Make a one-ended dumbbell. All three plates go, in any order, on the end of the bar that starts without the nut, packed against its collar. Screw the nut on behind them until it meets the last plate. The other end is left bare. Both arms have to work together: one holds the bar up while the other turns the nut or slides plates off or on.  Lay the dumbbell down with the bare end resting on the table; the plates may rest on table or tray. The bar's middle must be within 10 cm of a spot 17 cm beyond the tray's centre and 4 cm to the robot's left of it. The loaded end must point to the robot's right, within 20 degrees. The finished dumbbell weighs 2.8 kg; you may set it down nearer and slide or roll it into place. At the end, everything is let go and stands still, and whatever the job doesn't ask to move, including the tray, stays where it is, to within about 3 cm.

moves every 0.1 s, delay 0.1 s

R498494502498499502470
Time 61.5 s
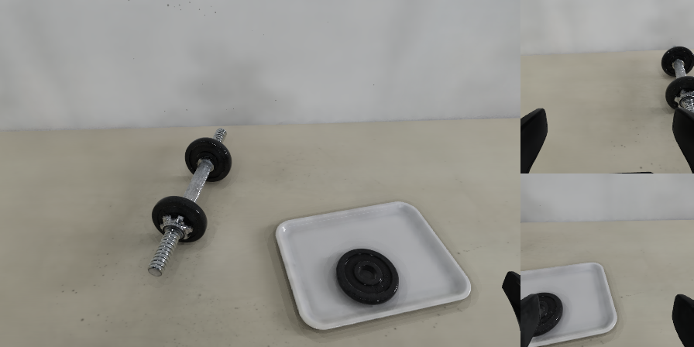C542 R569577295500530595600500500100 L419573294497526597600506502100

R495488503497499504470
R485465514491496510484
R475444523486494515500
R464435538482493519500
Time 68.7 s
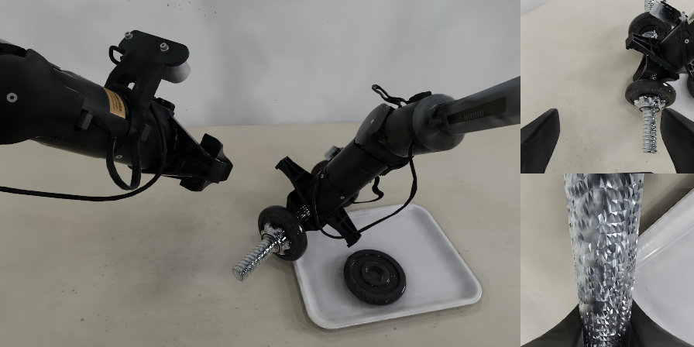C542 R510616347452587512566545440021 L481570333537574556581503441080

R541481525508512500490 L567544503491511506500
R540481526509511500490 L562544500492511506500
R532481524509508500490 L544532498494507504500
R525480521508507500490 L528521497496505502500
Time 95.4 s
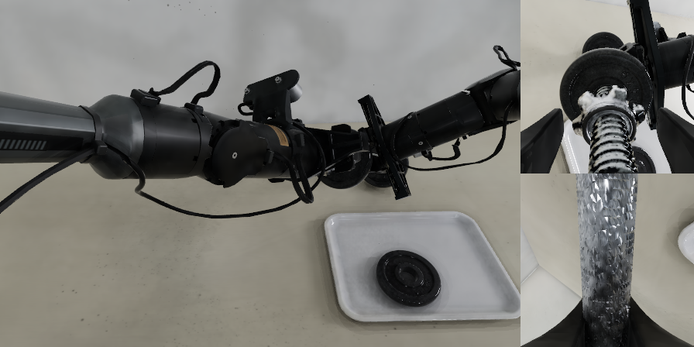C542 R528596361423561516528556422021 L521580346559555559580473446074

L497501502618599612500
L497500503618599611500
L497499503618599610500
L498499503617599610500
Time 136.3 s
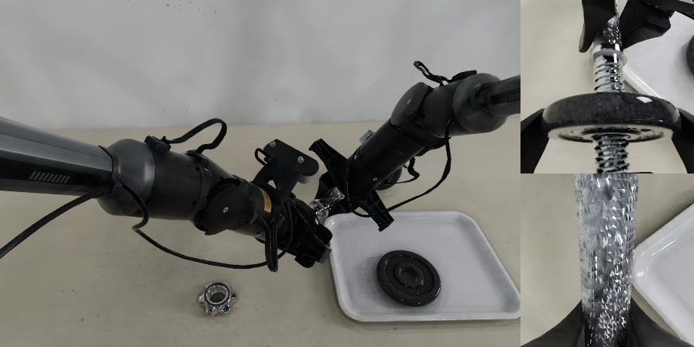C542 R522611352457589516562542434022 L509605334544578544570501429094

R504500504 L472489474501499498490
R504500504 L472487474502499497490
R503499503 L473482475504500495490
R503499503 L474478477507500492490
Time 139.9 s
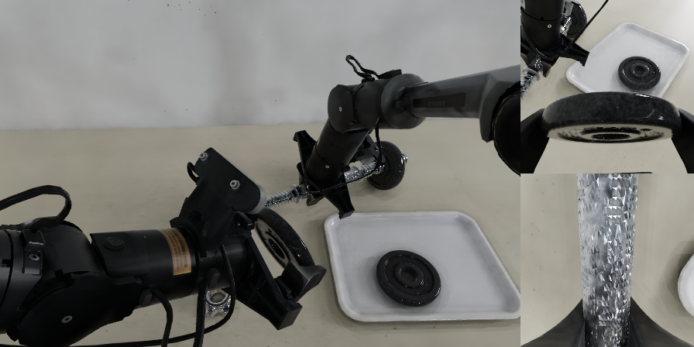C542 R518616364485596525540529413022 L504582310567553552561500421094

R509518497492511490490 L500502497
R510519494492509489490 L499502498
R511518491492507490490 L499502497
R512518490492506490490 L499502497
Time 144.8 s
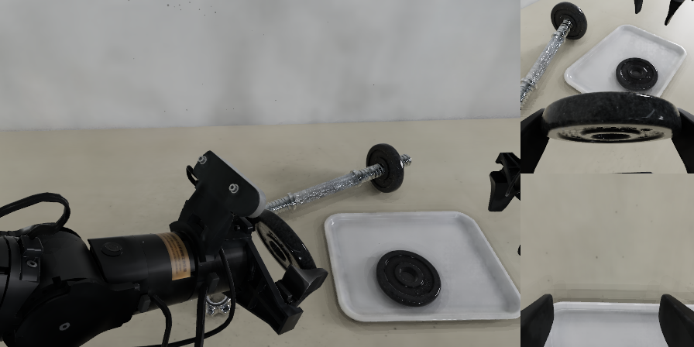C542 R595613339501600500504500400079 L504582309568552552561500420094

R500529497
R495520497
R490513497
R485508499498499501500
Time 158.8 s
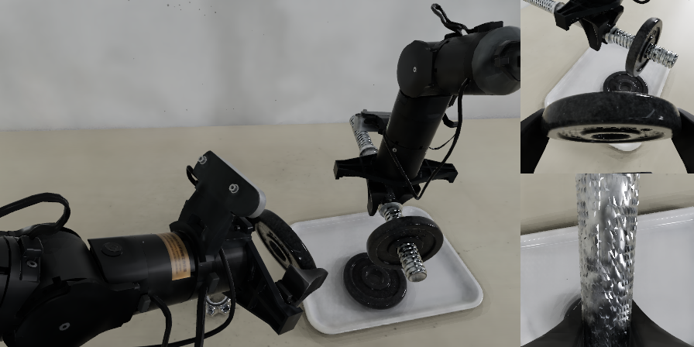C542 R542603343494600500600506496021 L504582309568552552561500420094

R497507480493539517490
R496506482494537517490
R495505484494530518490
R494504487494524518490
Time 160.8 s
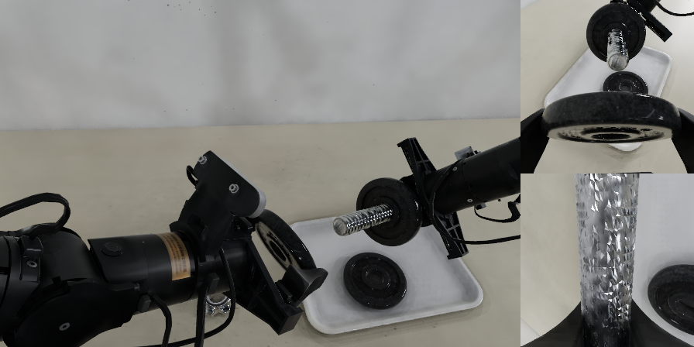C542 R543601340446578533532555423021 L504582309568552552561500420094

R485498490496496509490
R487499491497496507490
R491500493497497505490
R494501495498498503490
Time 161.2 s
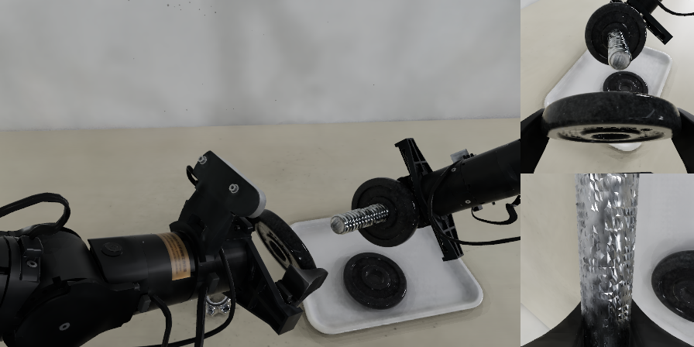C542 R541601339441575530530555422021 L504582309568552552561500420094

R497501497
R498500498
hold
hold
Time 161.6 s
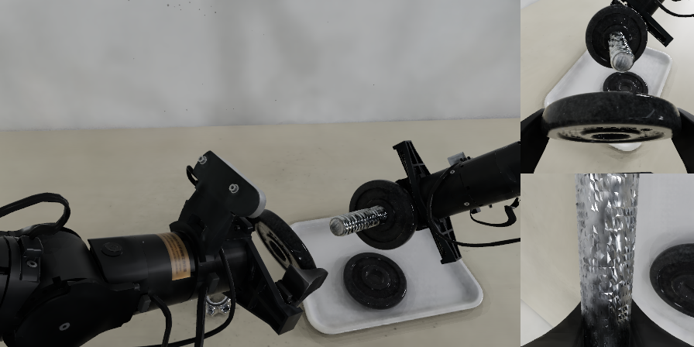C542 R540601338440574529530555422021 L504582309568552552561500420094

L504500501499501503490
L508501502497502506490
L518503505492503513490
L526504507488503518490
L528505508488503518490
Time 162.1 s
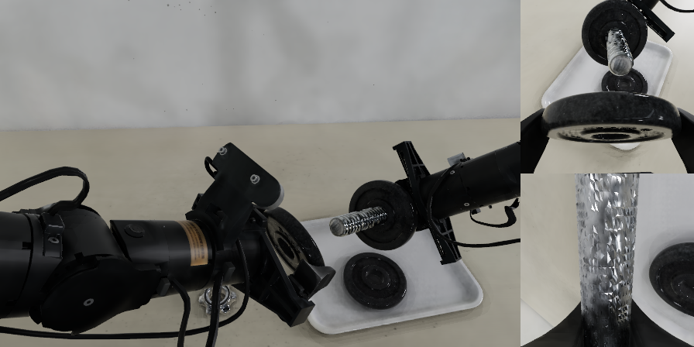C542 R540601338440574529530555422021 L507582310565560548559501419094

L525506508489502517490
L518507507492501512490
L513507507495500507490
L508502505496500505490
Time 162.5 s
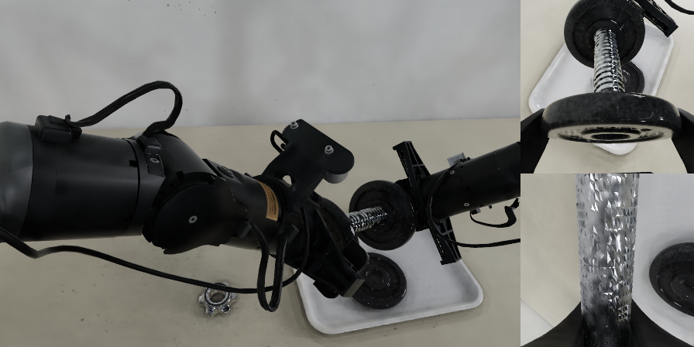C542 R540601338440574529530555422021 L516584314555573539557501418094

L506497504497500505490
L504492503496500506490
L503490503495500507490
L503493502492500512490
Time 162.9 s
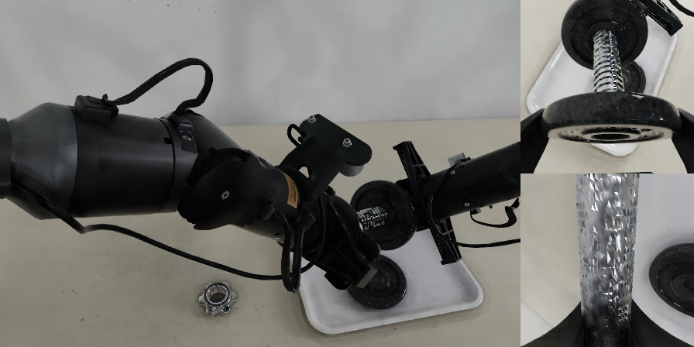C542 R540601338440574529530555422021 L518584315551578536557501418094

L500497501489500517490
L500500500488500518490
L500502500489500516490
L499502500493500510490
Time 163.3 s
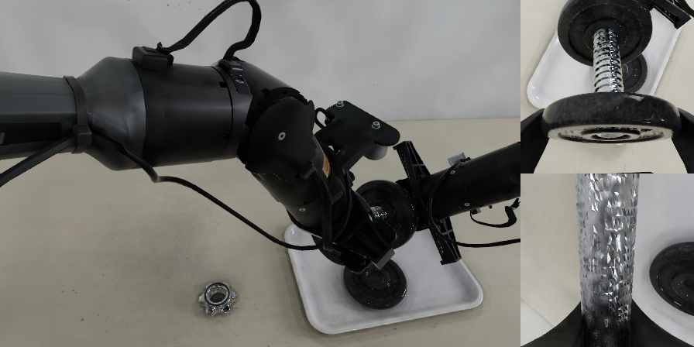C542 R540601338439574529530555422021 L520584317538588528557501418094

L498502499496500506490
L496501498498500503490
L495499497498500503490
L495499497498500503490
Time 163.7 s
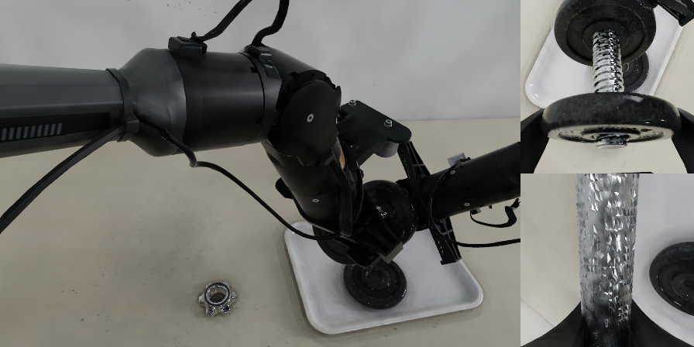C542 R540601338439574529530555422021 L521585318534591525556501417094

L495499497498500503490
L495499497
L495499497
L497499498
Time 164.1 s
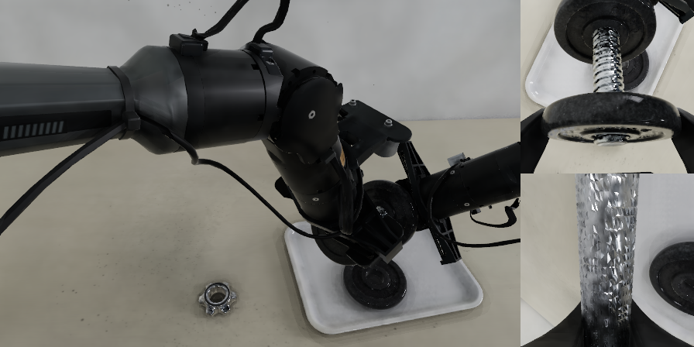C542 R540601337439574529530555422021 L521585317533591524556501417094

L498500499
L498500499
hold
hold
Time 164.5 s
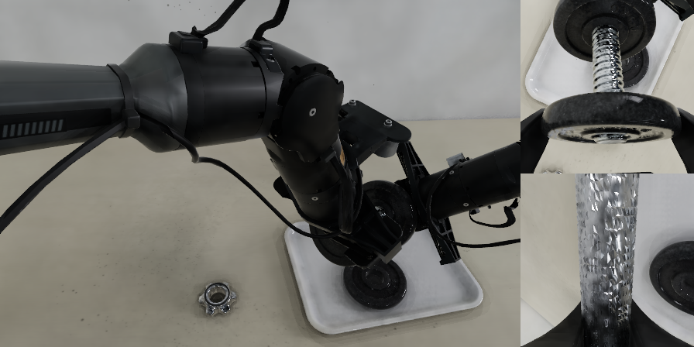C542 R539601337439574528530555422021 L520585317532592523556501417094

L501500501
L502501502
L509505507
L517508513
L523511518
L526513520501499499490
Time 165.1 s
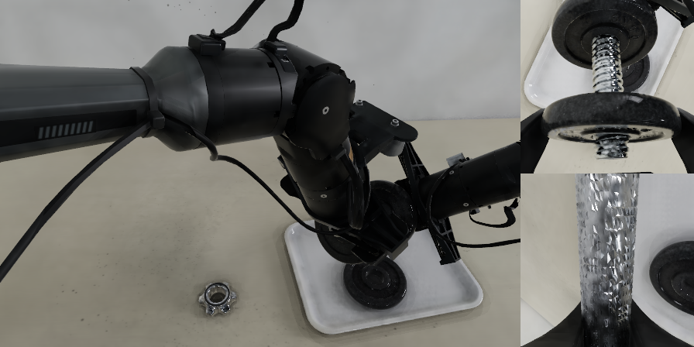C542 R539601337439574528530555422021 L523586319531592523556501417094

L525512519
L524511518
L516507513
L511505509
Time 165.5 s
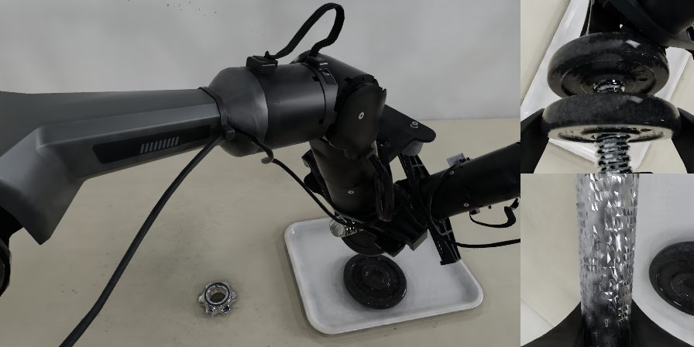C542 R539601337439574528530555422021 L531591325532592523557501418094

L505504505500500500514
L503505503500500500507
L501504502500499500506
R499498501 L498509500
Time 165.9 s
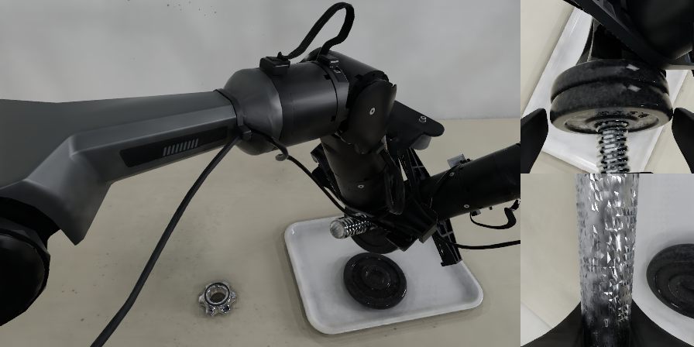C542 R540602337441575529531554422021 L533589327533591525557501418099

R497495501 L496510498
R497495501 L495507497499500501500
R497495501 L490493493500500499500
R497496501 L485481490501500498500
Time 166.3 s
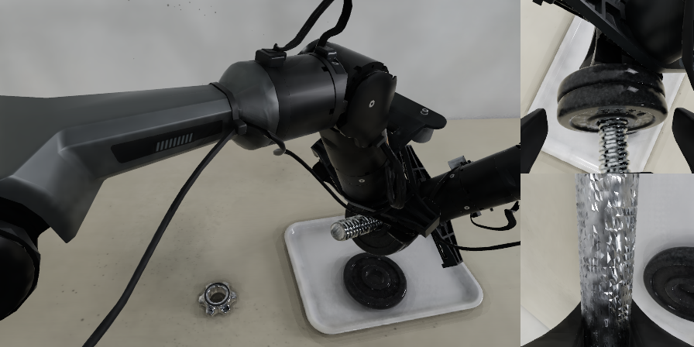C542 R540602337440575528531554421021 L533586327535590526557501418100

R501496502 L481477487501500498500
R505497503500501500490 L479478485501500498500
R519496504500504500490 L478492484
R531496505500507500490 L478503483
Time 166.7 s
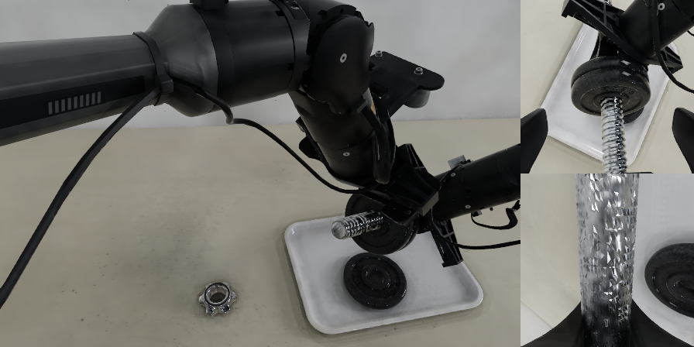C542 R541602337440575528530554421021 L528573323540587530557502418100

R546496506500510500490 L478512483497500503500
R555495507501511500490 L479515483497500504500
R559494507501511500490 L487523487496498504500
R558494507501511500490 L495531491496497505500
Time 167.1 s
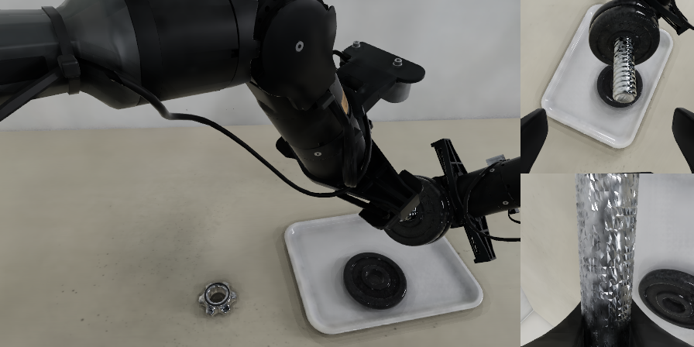C542 R555600339442574534521554418021 L522570319541586530557501418100

R556495506501510500490 L507546498494493507500
R555497504500510501490 L516558503493491508500
R554497503499510501490 L522568507492489509500
R555497504499510501490 L523570508493489510500
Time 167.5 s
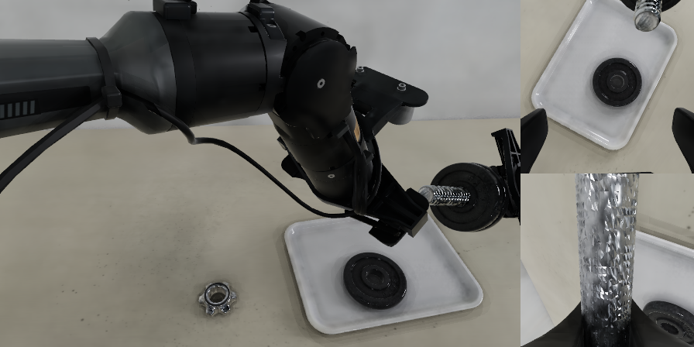C542 R574598342447573543510555417021 L525578319537588529563500422100

R550496504499510501490 L523567508493489509500
R545496504500510502490 L521566507493489510500
R530497502500507502490 L518565505492489510500
R516498501500504502490 L515564504492489511500
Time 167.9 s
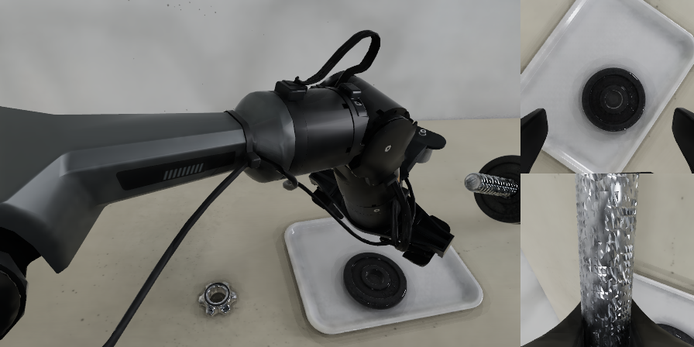C542 R591597344452574548501555417021 L535594323529591528571499430100

R504499501 L507553501493492510500
R498499501 L501542498495495509500
R497499501 L495530497496497507500
R498498501 L494523496497499506500
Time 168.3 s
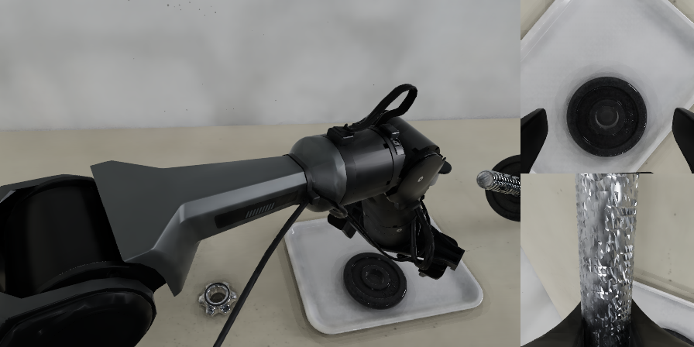C542 R594597344452573549499555417021 L540605325523594526577499436100

R499499502 L492521496497499506500
R500499502 L492522495497499506500
R500499502 L491523495497499506500
R500499502 L491523495497499506500
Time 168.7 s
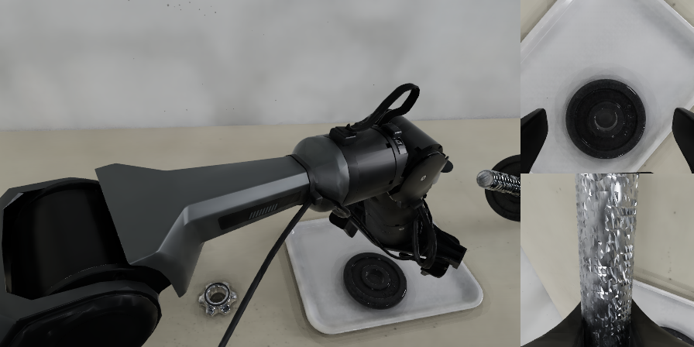C542 R594597344452573549499555416021 L541605325523594526577499436100

L492521495498500506500
L494515496498500504500
L496508497
L498502499
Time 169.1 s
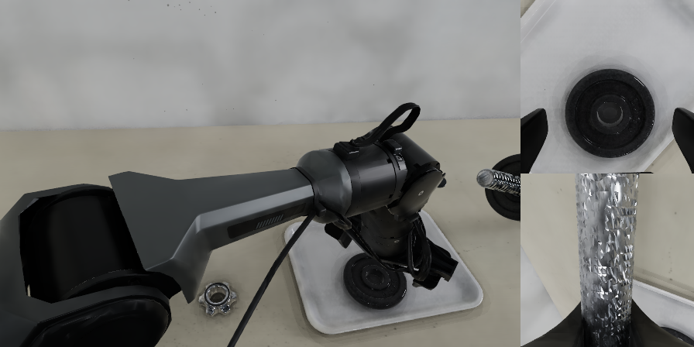C542 R594597344452573549499555416021 L539610324518595524577501436100

hold
L501498501
L501497501
L501497501
L501498501
L501498501
L501498501
L501498501
L501498501
L501500501500499500500
L501501500500497500500
L501507500500492500500
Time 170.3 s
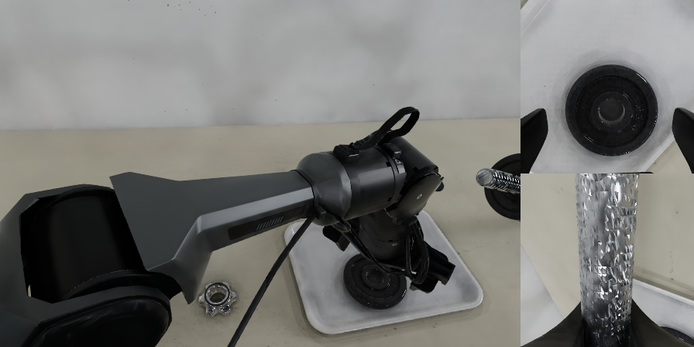C542 R593597344452573549499555417021 L538611323517596524578502437100

L501513498499488500500
L501520498499490501500
L501524498499492501500
L502524499500496501500
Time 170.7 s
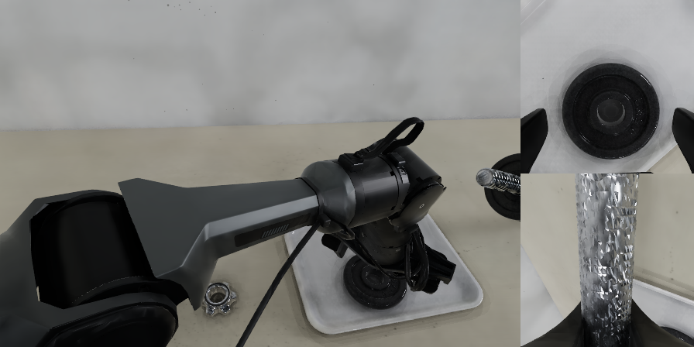C542 R593597344452573549499555417021 L538614323515596524584501446100

L503523500
L502519500
L501515499
L500511499
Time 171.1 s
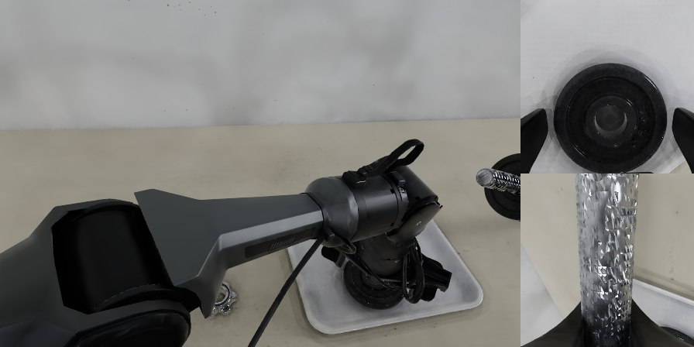C542 R593597344452573549499555417021 L538619323515596525586500449100

L500508499
L500507499501501501476
L500507499501501501476
L500507499500501501482
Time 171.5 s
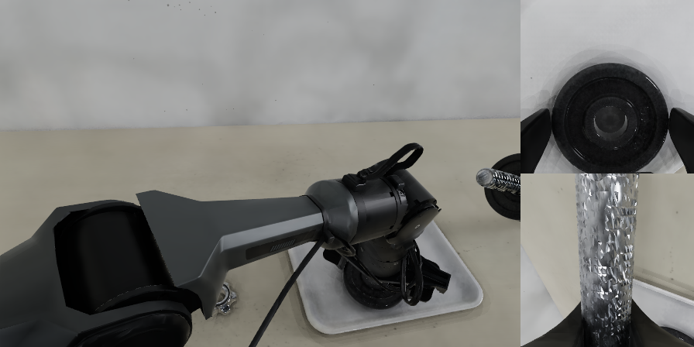C542 R593597344452573549499555417021 L538619323515596525586500449094

L500507499500501501482
L500506499500501501482
L500503499
L500501499501502501490
L500491499502504500490
L500482499503506499490
L496472497504508497490
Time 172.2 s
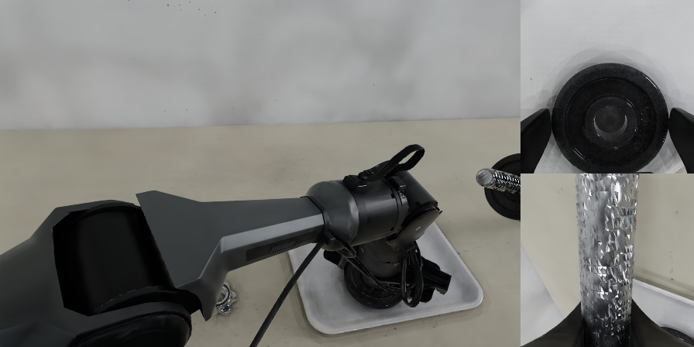C542 R593597344452573549499555417021 L538619323515595526585501448094

L492461496506511496490
L483449493509514492484
L477441492511517488493
R497499499 L470442490512519486500
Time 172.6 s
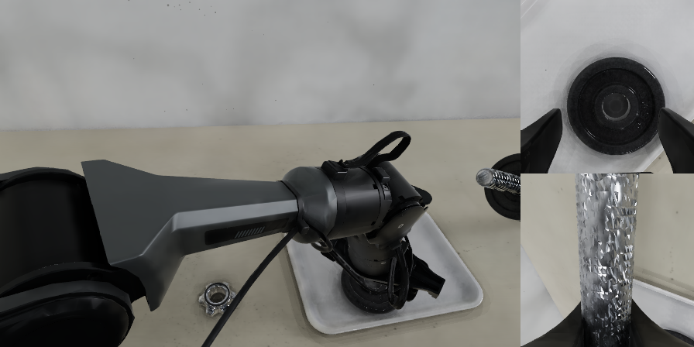C542 R593597344452573549499555417021 L533609319524593529576501435076

R500500500 L500500500500500500500
L500500500500500500500
L500504499498497501500
L494495496
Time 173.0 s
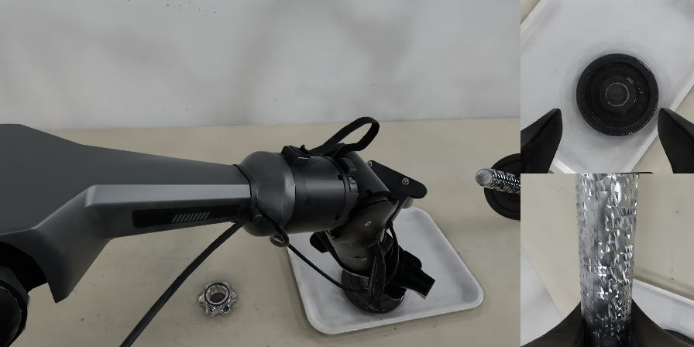C542 R593597344452573549499555417021 L531607318528591531573501431076

L500488501
L502486502
L501487502
L501488501
